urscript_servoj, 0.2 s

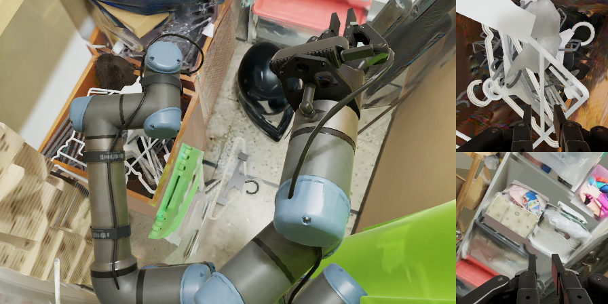R joints -28 -93 -21 -84 35 -21, 476 -56 997, 98 10 -17, 18 -82 55, 17. L joints -65 -86 -72 -114 106 6, 410 322 470, -15 23 -96, 29 -92 -26, 24. Camera 87 -28 1445, 31 12 -94, 36 -93 0
servoj([-0.4836, -1.6181, -0.3580, -1.4661, 0.6113, -0.3591]) # right
rq_move(204) # right
servoj([-1.1354, -1.5002, -1.2634, -1.9865, 1.8446, 0.1062]) # left
rq_move(186) # left

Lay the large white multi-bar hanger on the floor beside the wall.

rq_move(202) # right
servoj([-1.1306, -1.4950, -1.2768, -1.9764, 1.8451, 0.1098]) # left
rq_move(185) # left
